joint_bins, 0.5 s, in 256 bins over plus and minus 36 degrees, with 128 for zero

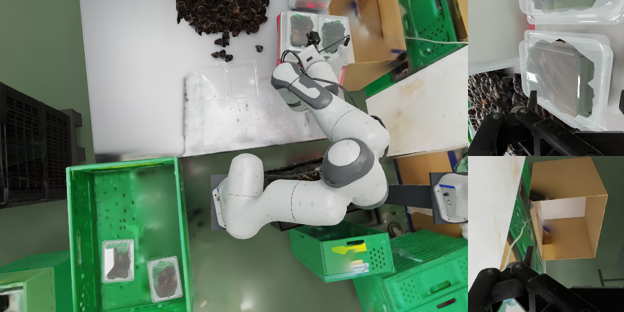R joints 3 -63 9 -161 4 126 7, 346 -446 395, 46 0 -89, 1 100 1, 88. L joints 84 -42 -114 -141 -1 203 -138, 584 232 181, 80 -4 -59, -59 6 -80, 84. Camera 37 617 1165, 10 -9 -99, -1 -100 9

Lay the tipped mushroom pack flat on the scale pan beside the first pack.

128 128 128 128 128 128 128 255 47 164 210 126 128 69 158 246
